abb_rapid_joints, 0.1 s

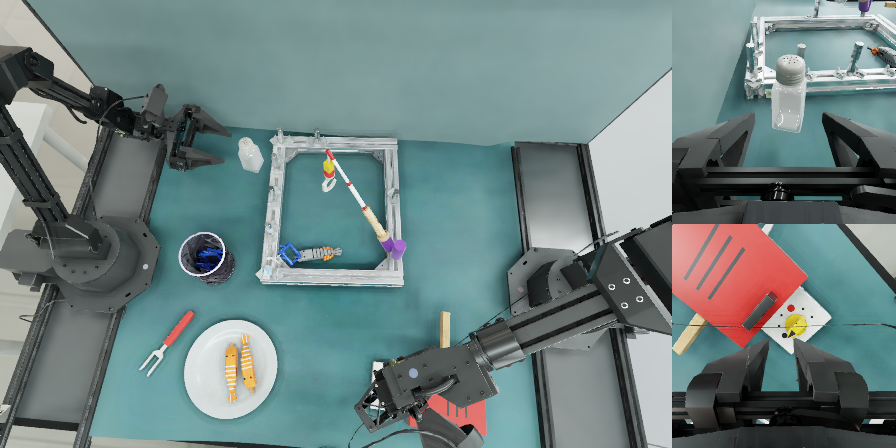R joints 27 14 9 7 73 -106, -196 -141 107, -6 -19 -98, -64 76 -11, 24. L joints 92 26 43 98 -78 -21, 282 274 69, -4 -97 -24, -100 4 2, 66. Camera -175 -21 802, 36 2 -93, 7 -100 1
T_ROB_R: MoveAbsJ [27.1,14.5,8.8,7.1,73.1,-106.5], vmax, fine, tool0;
T_ROB_R: g_MoveTo 24.1;
T_ROB_L: MoveAbsJ [92.2,26.0,43.4,98.0,-78.5,-21.0], vmax, fine, tool0;
T_ROB_L: g_MoveTo 65.8;

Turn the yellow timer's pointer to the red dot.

T_ROB_R: MoveAbsJ [27.8,12.9,10.2,5.8,70.2,-94.7], vmax, fine, tool0;
T_ROB_R: g_MoveTo 23.7;
T_ROB_L: g_MoveTo 65.9;
